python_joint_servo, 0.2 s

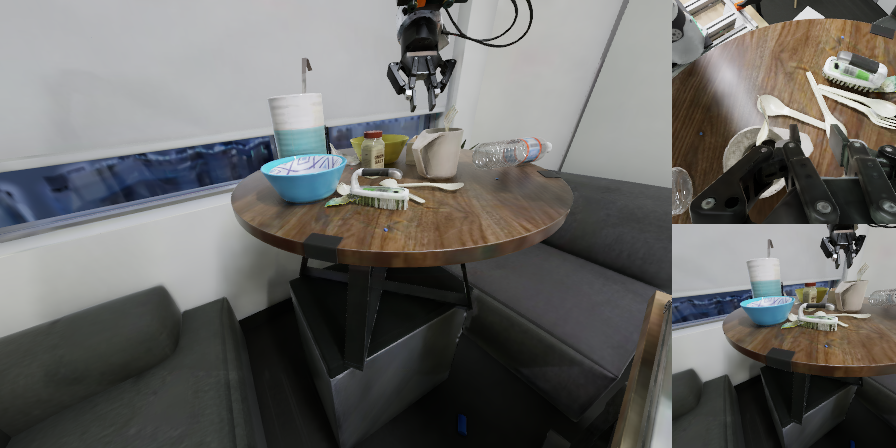R joints -6 15 1 -86 20 71 35, 507 53 157, -46 39 -80, 61 79 3, 32. Camera 184 489 168, 74 -47 -47, -57 -82 -7
arm.servo_j([-0.100, 0.259, 0.011, -1.492, 0.355, 1.237, 0.613])
arm.gripper.move(0.032)

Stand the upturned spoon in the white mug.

arm.servo_j([-0.017, 0.162, 0.052, -1.643, 0.235, 1.445, 0.581])
arm.gripper.move(0.052)
